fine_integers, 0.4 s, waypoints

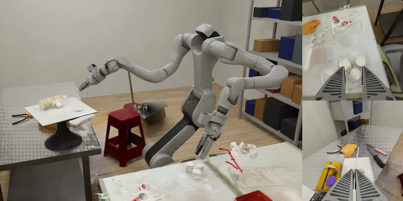R 715 -443 238, 57 -57 -60, -77 -63 -14, 5. L 251 474 113, 49 7 -87, -8 -99 -12, 51. Camera 956 1687 911, -32 -88 -34, -94 34 0
71506,-44269,23842,22990,-11872,12408,470,25069,47385,11279,-29417,1661,-7579,5093

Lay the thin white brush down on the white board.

71728,-41225,29316,23479,-10516,13602,203,25070,47403,11288,-29415,1662,-7577,5224
